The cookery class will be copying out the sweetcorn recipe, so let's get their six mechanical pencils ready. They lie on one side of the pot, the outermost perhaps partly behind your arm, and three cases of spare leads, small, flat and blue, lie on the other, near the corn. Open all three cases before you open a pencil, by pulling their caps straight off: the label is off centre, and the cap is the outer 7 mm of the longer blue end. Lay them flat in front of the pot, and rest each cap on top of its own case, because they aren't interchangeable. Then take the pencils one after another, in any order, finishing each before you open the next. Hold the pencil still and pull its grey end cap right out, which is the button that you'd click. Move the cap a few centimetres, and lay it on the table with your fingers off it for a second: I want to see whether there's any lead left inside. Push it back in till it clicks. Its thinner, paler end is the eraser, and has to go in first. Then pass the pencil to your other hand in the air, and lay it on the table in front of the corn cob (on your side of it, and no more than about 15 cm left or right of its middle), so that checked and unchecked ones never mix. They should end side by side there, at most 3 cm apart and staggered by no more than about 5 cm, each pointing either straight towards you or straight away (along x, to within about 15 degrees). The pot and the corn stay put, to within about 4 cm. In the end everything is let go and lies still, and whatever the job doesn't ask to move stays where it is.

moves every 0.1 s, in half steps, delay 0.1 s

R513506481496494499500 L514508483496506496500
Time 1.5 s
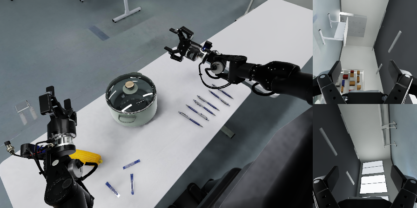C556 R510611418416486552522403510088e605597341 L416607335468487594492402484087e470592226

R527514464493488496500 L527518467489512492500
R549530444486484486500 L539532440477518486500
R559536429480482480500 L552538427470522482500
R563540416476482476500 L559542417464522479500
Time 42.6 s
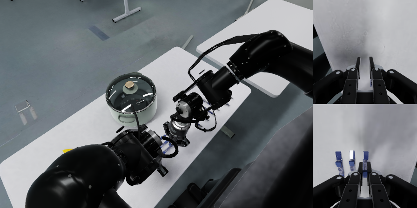C556 R517672313489599491433499574010e566563331 L496670286507600506435500576019e474555253

R503500497e493492493 L468512458
R503500497e491492492 L484518479e501502501
R497498497 L497514492e506502508
L497506497
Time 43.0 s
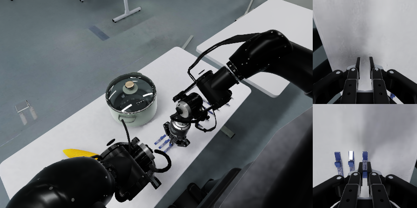C556 R517672313489599491433499574010e565563330 L492673280506600505435500576019e472555250

L499500504
hold
hold
hold
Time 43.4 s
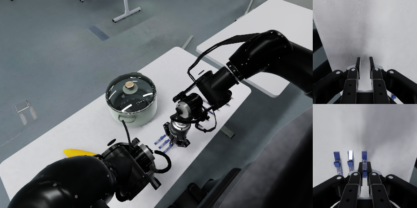C556 R518673313489599491433500574010e565563330 L492673280506600506435500576019e472555251

hold
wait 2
R499516501
R499532501
R503532500499502499491
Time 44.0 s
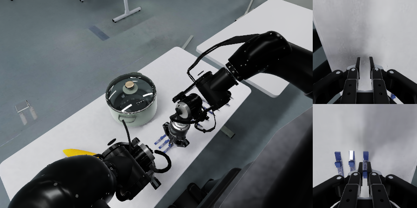C556 R517675314488599491433499574010e565564330 L492673280506600506435500576019e472555251

R504524496
R501512499
R501506499
hold
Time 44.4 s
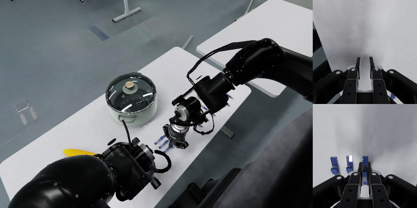C556 R517678313489599491434500575010e564567329 L492673280506600506435500576019e472555251

hold
R501502499500500500514
hold
hold
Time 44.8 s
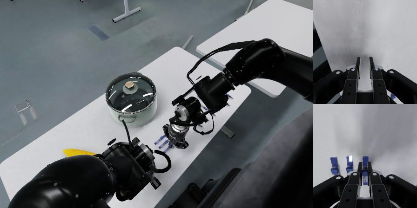C556 R517678313489599491434500575020e564567329 L492673280506600506435500576019e472555251

R500500500500500500493
R500500500500500500491
R500500500500500500494
hold
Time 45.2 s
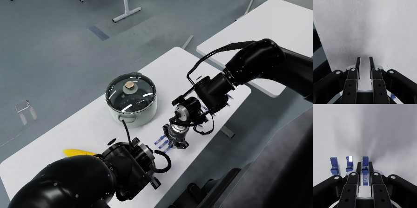C556 R517678313489599491434500575014e564567329 L492673280506600506435500576019e472555251

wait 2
R500486500500500500508
R500472500500500500508
R499468504500500500506
R497474506
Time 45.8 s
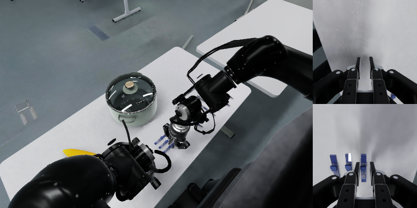C556 R518675313489599490433500574021e564565330 L492673280506600506435499576019e472555251

R500486503
R500494503
hold
hold
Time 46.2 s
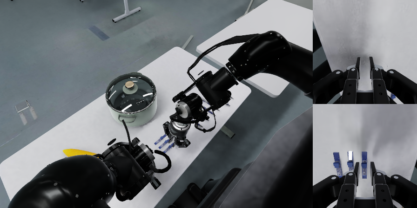C556 R518673313489599490433500574021e566562331 L492673280506600506435499576019e472555251

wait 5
R510486507500504500500
R517472514500508500500
R533476535497530506500
R546486548496550510500
R561498552496564510508
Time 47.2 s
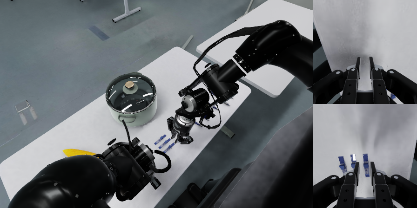C556 R523669319484598492449499586021e573559337 L492673280506600506435499576019e472555251

R558500546494570511508e574496547
R557502542493572513505e570500538
R551500545497572514500
R554502542500572514500
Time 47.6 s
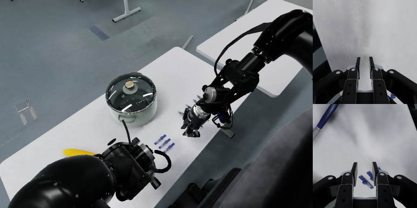C556 R533668328471596500499499600029e587560346 L492673280506600506435499576019e472555251

R556504540502572513500
R558506538500570511500
R561506540503568511500
R557512539504552507500e521508504
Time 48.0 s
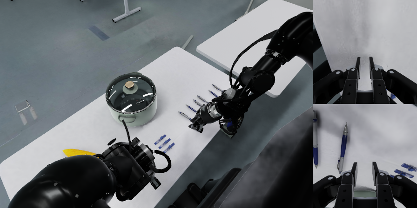C556 R543668337466592519548499588029e598564350 L492673280506600506435499576019e472555251

R551518533501538504500e510502501
R524518521503518503500
R510524507
R506518500
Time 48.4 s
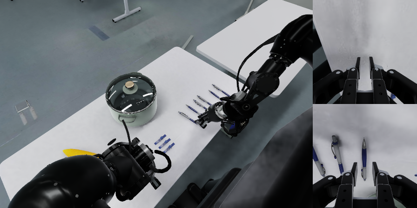C556 R550672342468591526562499578029e600565350 L492673280506600506435499576019e472555251

R501508499
Re493496499
hold
hold
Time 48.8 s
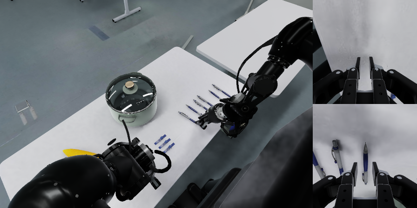C556 R551673342469591526562499578029e599567350 L492673280506600506435499576019e472555251

hold
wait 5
R500512500
R500524500
R501528496
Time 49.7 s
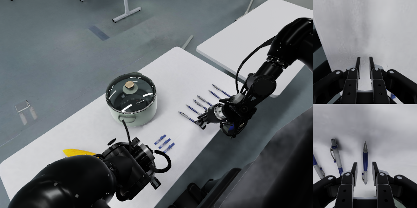C556 R550675342468591527562499578029e598568350 L492673280506600506435499576019e472555251

R501526496
R501516496
R503510497e484496496
R500504497499500501471e486492497
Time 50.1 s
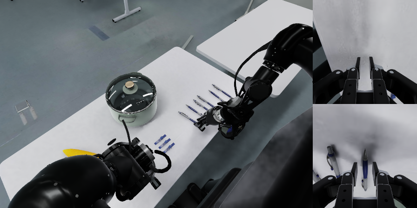C556 R551679342469591526563499578029e597570349 L492673280506600506435499576019e472555251

R494498500499498501471
R497500500500500500483
R501500501500500500493
R501500499500500500493
